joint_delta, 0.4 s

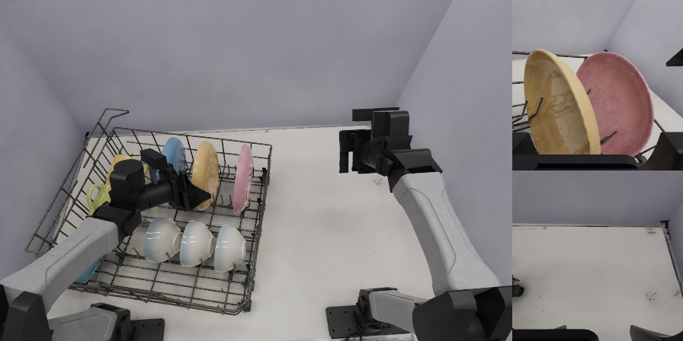R joints 1 72 71 -42 1 0, 333 -302 222, 73 -1 -68, 0 -100 1, 72. L joints -17 73 40 8 38 -13, 300 98 165, 51 -80 -32, -66 -60 45, 43. Camera -105 -21 844, 57 -3 -82, -6 -100 0

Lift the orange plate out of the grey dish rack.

L498505515507481497499
